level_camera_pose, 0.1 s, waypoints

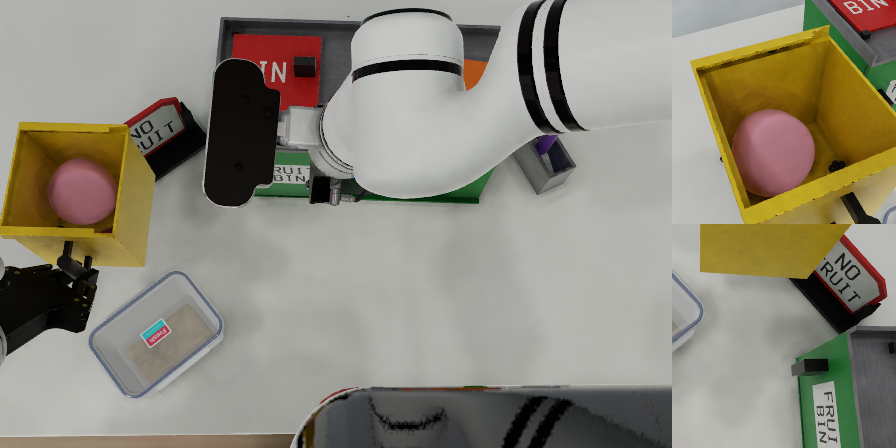R -17 622 274, -17 94 30, 7 -29 95, 39. L -244 649 167, 25 79 56, 91 0 -41, 14. Camera 791, 0 95 32, 100 0 0
R496655319483594530507471595039 L439662292525579556591500459014

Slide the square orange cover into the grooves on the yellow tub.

R506652327494594533471467590040 L439662292525579556591500459000
